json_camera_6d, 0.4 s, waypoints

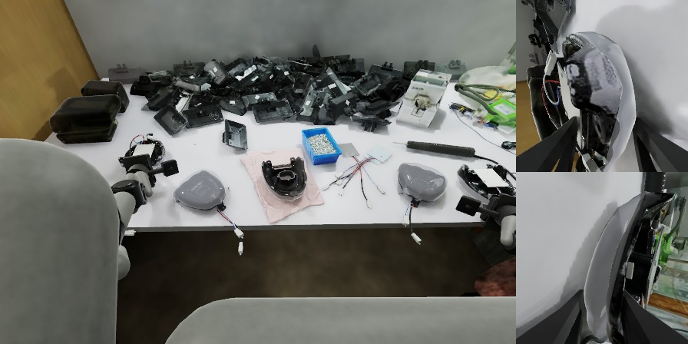R 668 85 734, 33 -29 90, 15 -92 -36, 30. L -367 -24 826, -24 -31 92, 11 93 34, 46. Base. Camera 603, 0 -70 -71
{"right": {"position": [0.668, 0.085, 0.734], "rotation": [-0.933, -0.253, 0.257, 0.152, -0.922, -0.356], "gripper": 0.030}, "left": {"position": [-0.367, -0.024, 0.826], "rotation": [0.965, -0.186, 0.185, 0.114, 0.932, 0.344], "gripper": 0.046}, "base": [0.000, 0.000, 0.000]}

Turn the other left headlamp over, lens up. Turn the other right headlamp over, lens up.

{"right": {"position": [0.662, 0.083, 0.736], "rotation": [-0.935, -0.257, 0.245, 0.157, -0.918, -0.365], "gripper": 0.000}, "left": {"position": [-0.375, -0.022, 0.825], "rotation": [0.964, -0.188, 0.189, 0.114, 0.932, 0.344], "gripper": 0.002}, "base": [0.000, 0.000, 0.001]}
